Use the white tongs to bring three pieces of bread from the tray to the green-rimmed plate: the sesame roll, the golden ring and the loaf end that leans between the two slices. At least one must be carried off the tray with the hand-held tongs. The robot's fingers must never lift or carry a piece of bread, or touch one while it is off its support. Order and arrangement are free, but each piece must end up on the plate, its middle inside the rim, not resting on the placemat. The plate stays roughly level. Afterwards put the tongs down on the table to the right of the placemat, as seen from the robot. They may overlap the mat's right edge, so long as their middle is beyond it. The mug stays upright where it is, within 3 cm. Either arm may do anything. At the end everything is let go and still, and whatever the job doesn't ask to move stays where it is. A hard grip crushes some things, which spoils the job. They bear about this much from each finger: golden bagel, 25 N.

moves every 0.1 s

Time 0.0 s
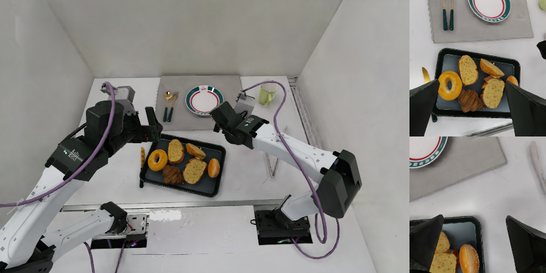C560 R529671358517565574595509469087 L460639339524551583596476488086

R508503496501499499500 L491500500500499500500
R517507492502499498500 L482500499500498500500
R537513482506497497500 L461500498500495500500
R551510478511496497500 L445499495501495501500
R563508475515495497500 L433498492501495501500
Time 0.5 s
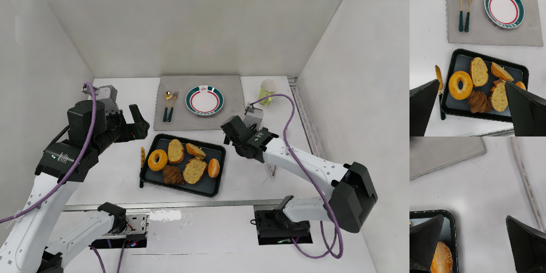C560 R543681349520565573596503471087 L445639340514551585597474500086

R564505478518494497500 L432499490500497502500
R564507480519493495500 L437502490499501502500
R564509479518493494500 L443504492499504501500
R554506483516492494500 L456500493500508501500
R545504486513491493500 L467498496501510501500
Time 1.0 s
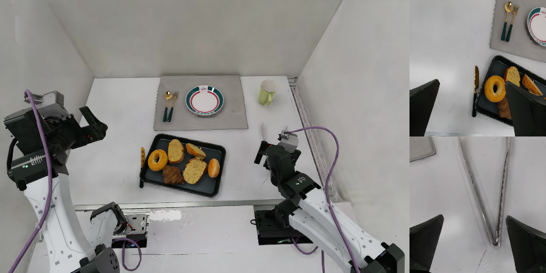C560 R572688336522549584596504473087 L413641337498553585595474519086

R525500493509490493500 L486493499502512502500
R511501497505490494500 L498487500505512503500
R498501500501490495500 L506483501506510504500
R495501501500492497500 L507482501506508504500
R496499502500495498500 L505484501505506503500
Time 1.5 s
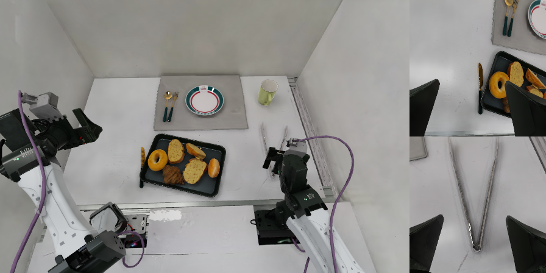C560 R577689334519543588598500479087 L410642337505554584595472512086

R497498502501496499500 L504485500504504503500
R498498502502497499500 L504486500504504503500
R499497502 L504486500504503503500
R499497502 L503488501503503502500
R499496503 L502493500502502501500
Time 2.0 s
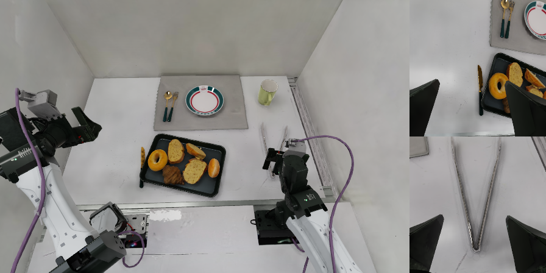C560 R577689334517543589598499481087 L411639337506551586596474509086

R499497503 L501497500
R499496503
R499497502
R500497502
R500498501
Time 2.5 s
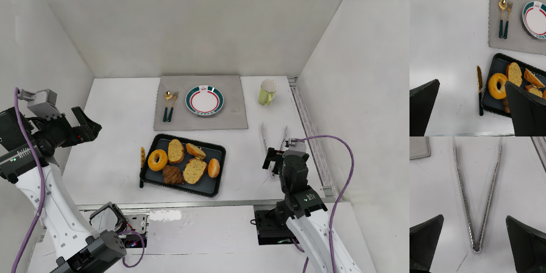C560 R577689334517542589598499482087 L411638337507551586596474508086

hold
hold
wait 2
R501504503
R502507506
R504516513
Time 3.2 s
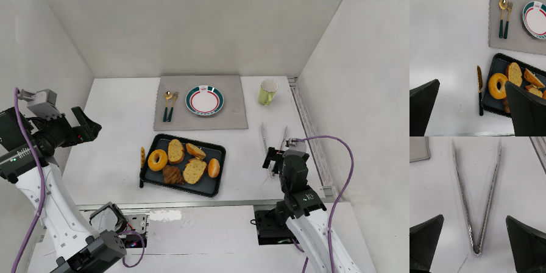C560 R578690336518541589598500481087 L411638337507551586596474508086

R505522519498499500500
R504526526
R502524531501496501500
R500518536505495502500
R499511541509495502500
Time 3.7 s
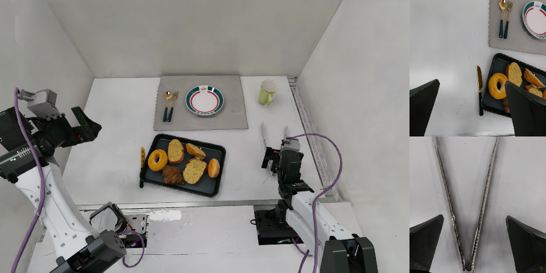C560 R581705340520553583598496479087 L411639337507551586596474508086

R499503543512496502500
R498496543515496501500
R499491538515497500500
R499495528510497500500
R500496520506497499500
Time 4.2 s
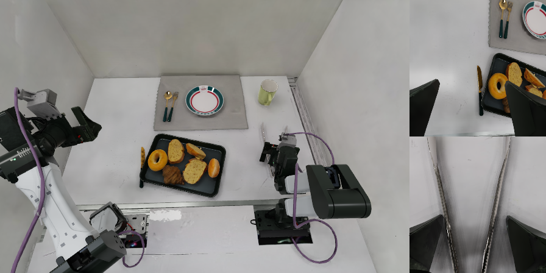C560 R582711351518547587598499480087 L411639337507551586596474508086

R500497515503498500500
R499497511
R498498509
R498498508
R498498508
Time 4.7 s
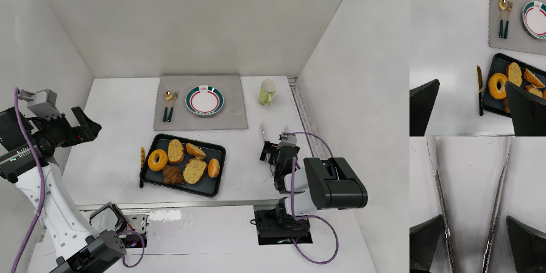C560 R582711353518545587598499480087 L411639337507551586596474508086

R498498507
R498498507
R499498506
R500499504
hold
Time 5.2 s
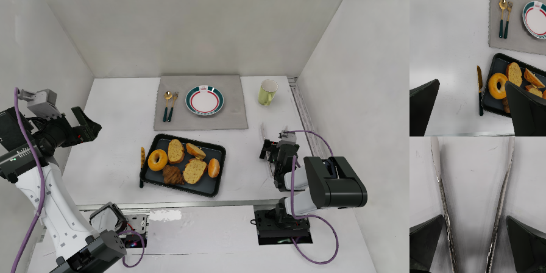C560 R582710355516544588598500482087 L411639337507551586596474508086

hold
hold
hold
hold
hold
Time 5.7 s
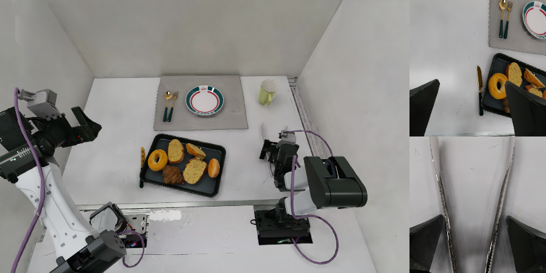C560 R582711354516545588598500482087 L411639337507551586596474508086

R500499500501500500479
R500500500501500500479
R500500500501500500485
hold
hold
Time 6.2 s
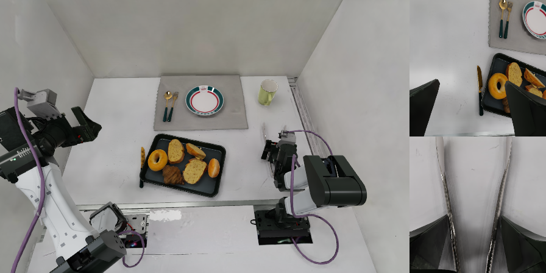C560 R582711355516545588598500482070 L411639337507551586596474508086

hold
R495500499500502500507
R490500498500504500500
R481500496500508500500
R473501494500512500500
R470500492501516500500
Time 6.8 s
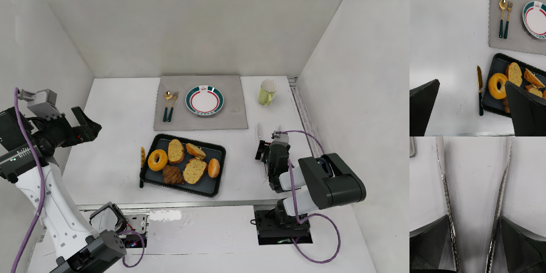C560 R575711354517544588598499482070 L411639337507551586596474508086

R473500491502520499500
R479499491507523497500
R484498492511525495500
R493497492515523493500
R499496493517519492500
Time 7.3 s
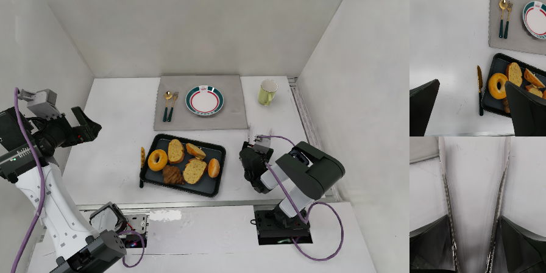C560 R559711353532535588594498466069 L411639337507551586596474508086

R506495494517514492500
R508495495514509492500
R508495496509506494500
R508495495505504495500
R508494494502503496500
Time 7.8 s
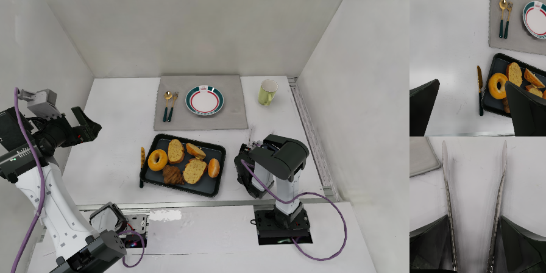C560 R559711354541520589591499459069 L411639337507551586596474508086

R508494493501503496500
R507482493501503497500
R507469493501503497500
R503452493500502498500
R502445491499501497500
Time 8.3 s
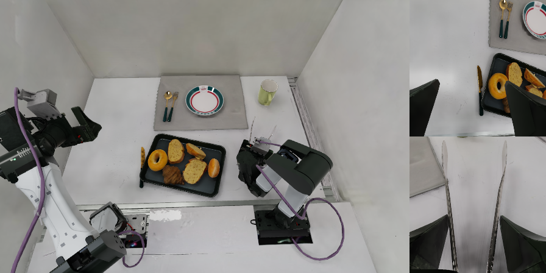C560 R559699355540517590591505459069 L411639337507551586596474508086

R490452484493499494500
R477460480488496491500
R458476473483492489500
R450486467480490488500
R440491461479488488500
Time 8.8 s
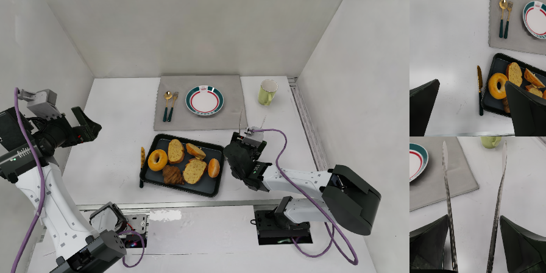C560 R541682351528524593596504471069 L411639337507551586596474508086

R432490457480486489500
R428490455481485489500
R428491455481485489500
R434492458482485489500
R439491462483486489500
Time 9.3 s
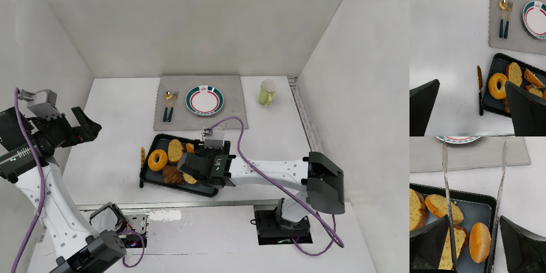C560 R506676336507543590600495495069 L411639337507551586596474508086

R437489463484484488500
R434487463485483488500
R433487464486482488500
R434489464486481487500
R442495467488481486500
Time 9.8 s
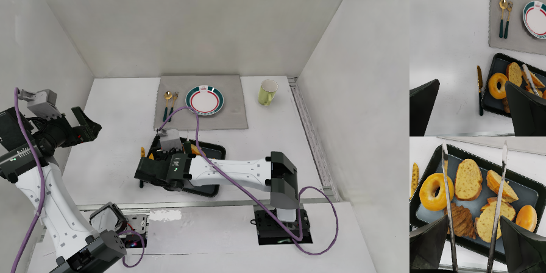C560 R473671324489559580598493519069 L411639337507551586596474508086

R449500469489482485500
R465506474492485485500
R475508478493487486500
R490507483496491488500
R498502487498493490500
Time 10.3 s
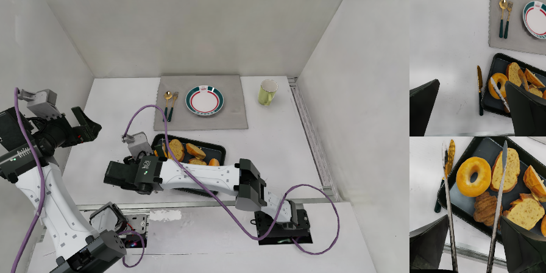C560 R455674317482568571593488535069 L411639337507551586596474508086

R505498491500496492500
R507495493501497494500
R508494495501498495500
R508494495501499496500
R507494495502499496500
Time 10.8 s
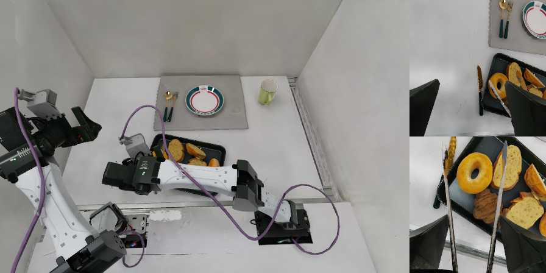C560 R455675316483570570591485538069 L411639337507551586596474508086

R507494496502499496500
R505494496502499497500
R505496498502500498500
R504497501
R502498503
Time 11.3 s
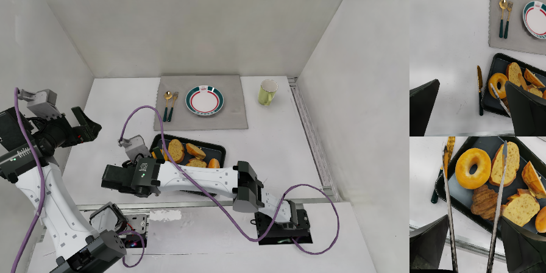C560 R457674314484570569590483539069 L411639337507551586596474508086

R502498504
R501498503
R500498503
R500499502
hold
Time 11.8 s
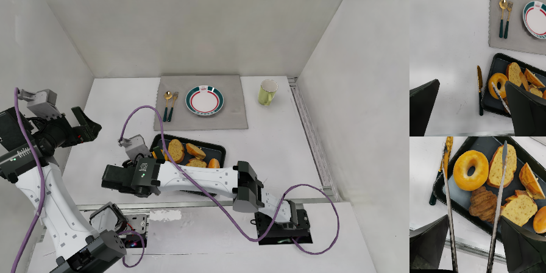C560 R457673315484569571591482538069 L411639337507551586596474508086

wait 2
R500505499
R500510499
R501520497
R500525495499501501500
R499524494499501503500
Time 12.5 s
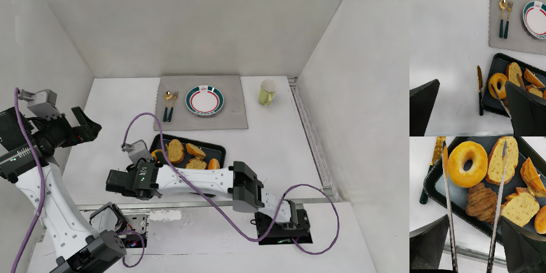C560 R459682315488570570590477538069 L411639337507551586596474508086

R496519493499502506500
R495516492499501507500
R496512491499501507500
R496505493499500506500
R496498494499500506500
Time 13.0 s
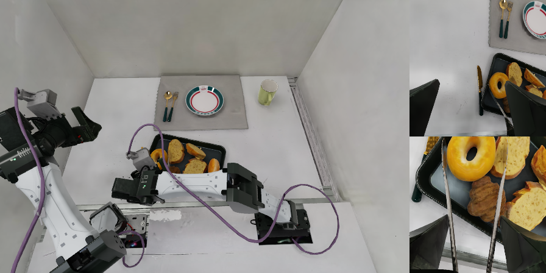C560 R459692313489570570590476537069 L411639337507551586596474508086

R494492496499500507500
R494492496499500507500
R494491496499500507490
R494491496499500507490
R495490496499500506473
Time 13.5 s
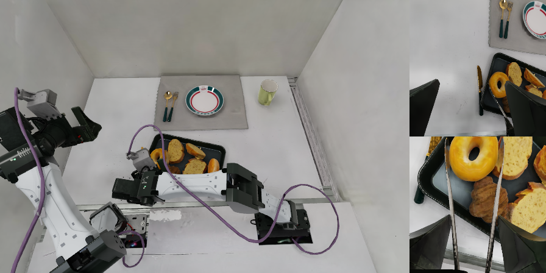C560 R459692313488570571590478537063 L411639337507551586596474508086

R497490496499500505477
R498490496499500504482
R498492496499500503484
R498495497499500502484
R499499498499500501484
